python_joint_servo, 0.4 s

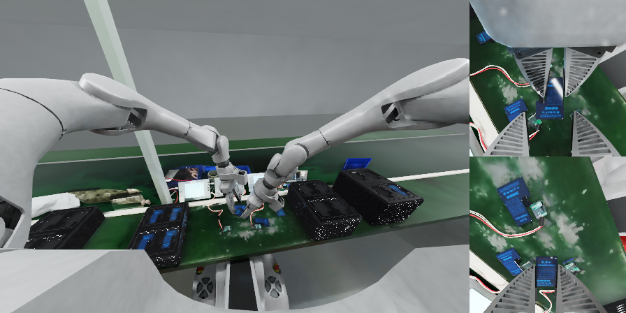R joints 26 -35 -138 -115 -82 27 6, 197 -28 91, 17 35 -92, -91 41 0, 30. L joints -20 23 130 -88 -48 17 -48, 227 13 111, -11 -24 -97, -91 41 0, 67. Base. Camera -240 25 654, 88 -1 -48, -1 -100 0
right.servo_j([0.452, -0.612, -2.416, -2.000, -1.433, 0.476, 0.099])
right.gripper.move(0.030)
left.servo_j([-0.346, 0.399, 2.266, -1.539, -0.831, 0.289, -0.845])
left.gripper.move(0.067)
base.move(0.000, 0.000, 0.000)

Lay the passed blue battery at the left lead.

right.gripper.move(0.024)
left.servo_j([-0.342, 0.396, 2.266, -1.536, -0.828, 0.283, -0.847])
